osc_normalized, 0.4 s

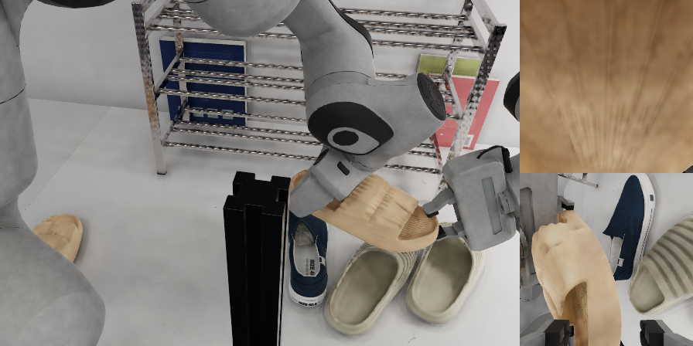R 321 -191 182, -28 85 -45, 13 -43 -89, 51. L 375 24 183, 22 56 -80, -93 36 0, 76. Camera -225 4 704, 76 12 -64, 16 -99 0

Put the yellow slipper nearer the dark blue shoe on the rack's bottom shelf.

[0.002, 0.000, 0.000, 0.000, 0.000, 0.000, -0.34, 0.000, 0.000, 0.000, -0.002, -0.003, 0.001, 0.10]
